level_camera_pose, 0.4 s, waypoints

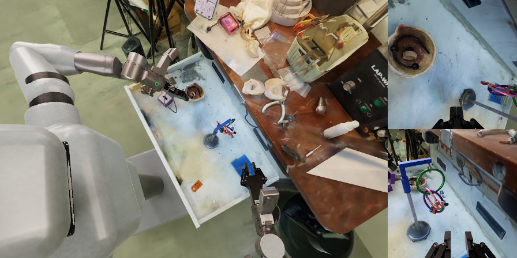R 203 738 50, -8 34 94, 100 0 8, 20. L -31 783 331, 66 74 -10, 67 -65 -36, 0. Camera 924, 0 97 25, 100 0 0
R551685262492534594600500508020 L492696333566574490567435464000

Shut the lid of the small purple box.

R551684263492534594600500509020 L478699345536593509575477438000
